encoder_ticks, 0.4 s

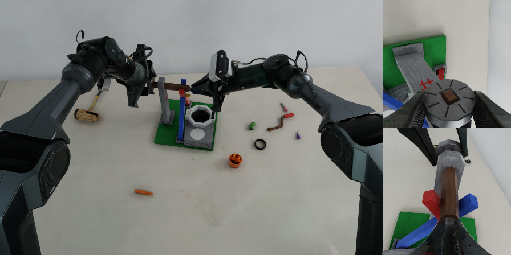R joints 14 130 -103 68 55 -106, 493 -12 183, 24 85 -47, 97 -20 14, 10. L joints -8 124 -109 -19 52 -81, 515 117 186, 42 -33 -84, 85 -19 49, 46. Camera -2 27 714, 56 -3 -83, -5 -100 0
2206,3532,876,2827,2672,838,10,1958,3458,806,1835,2641,1130,46

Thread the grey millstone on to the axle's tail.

2206,3532,876,2827,2673,838,0,1937,3459,804,1843,2631,1109,34
